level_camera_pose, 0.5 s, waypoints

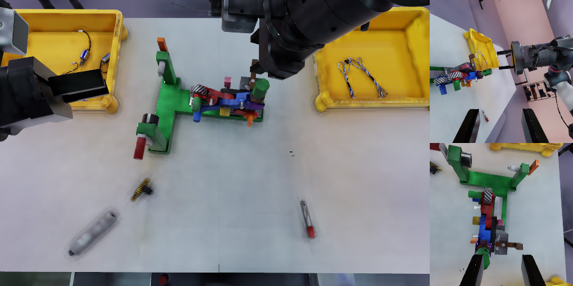R 71 338 260, -40 90 18, 3 -18 98, 41. L -154 279 168, 91 22 36, 34 -89 -31, 45. Camera 602, 0 96 29, 100 0 0
R518584315460590518503482598041 L461570292591522536534411469045

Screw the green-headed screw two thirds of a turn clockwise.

R523593309496600501486498599041 L461570292591522537534411469045
